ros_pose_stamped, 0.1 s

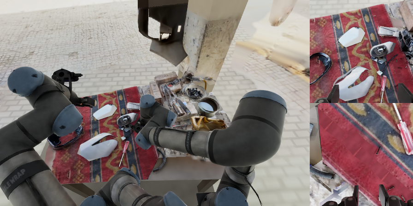R 402 65 133, -6 6 -100, 57 82 2, 34. L 374 335 474, 46 -1 -89, -1 -100 1, 87. Camera -73 33 1000, 65 -3 -76, -5 -100 0
right_pose: {position: {x: 0.4023, y: 0.0647, z: 0.1332}, orientation: {x: -0.299, y: -0.953, z: -0.022, w: 0.037}}
right_gripper: {position: 0.0337}
left_pose: {position: {x: 0.3744, y: 0.3349, z: 0.4737}, orientation: {x: 0.971, y: -0.005, z: 0.237, w: 0.005}}
left_gripper: {position: 0.0870}

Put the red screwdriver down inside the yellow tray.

right_pose: {position: {x: 0.3957, y: 0.1701, z: 0.1057}, orientation: {x: -0.179, y: -0.982, z: 0.004, w: 0.054}}
right_gripper: {position: 0.0336}
left_gripper: {position: 0.0876}
